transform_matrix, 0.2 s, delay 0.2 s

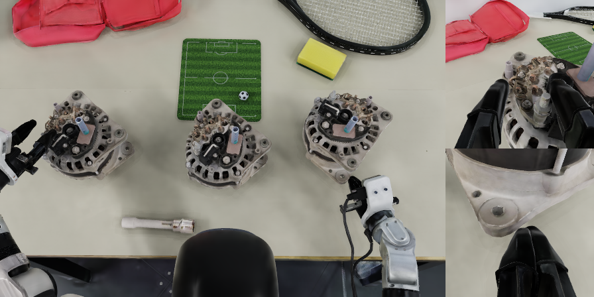R 306 -262 34, 86 27 -43, 31 -95 1, 0. L 355 352 178, 87 -43 -23, -44 -90 3, 33. Camera 5 2 921, 39 1 -92, 1 -100 -1
right matrix: 0.408 0.306 0.860 0.306 0.140 -0.952 0.272 -0.262 0.902 0.010 -0.431 0.034; gripper: 0.000
left matrix: 0.223 -0.438 0.871 0.355 -0.078 -0.899 -0.431 0.352 0.972 0.028 -0.235 0.178; gripper: 0.033

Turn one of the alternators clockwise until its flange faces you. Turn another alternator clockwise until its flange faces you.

right matrix: 0.370 0.338 0.865 0.322 0.130 -0.941 0.312 -0.190 0.920 -0.003 -0.392 0.043
left matrix: 0.253 -0.381 0.889 0.333 -0.091 -0.924 -0.370 0.356 0.963 0.013 -0.269 0.184; gripper: 0.032
